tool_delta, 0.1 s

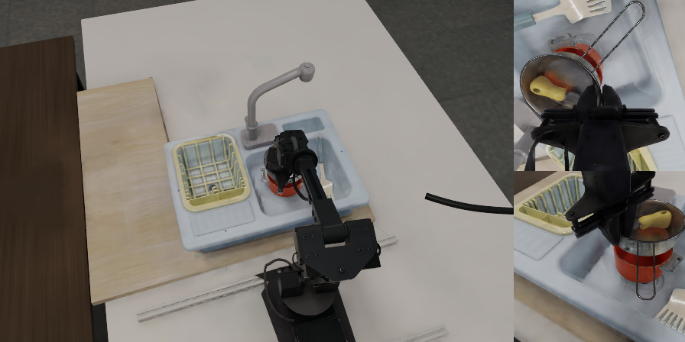R 55 764 512, -7 98 17, -20 15 -97, 6. Camera 887, 0 82 57, 100 0 0

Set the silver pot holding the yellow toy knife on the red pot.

R506502515499501502494
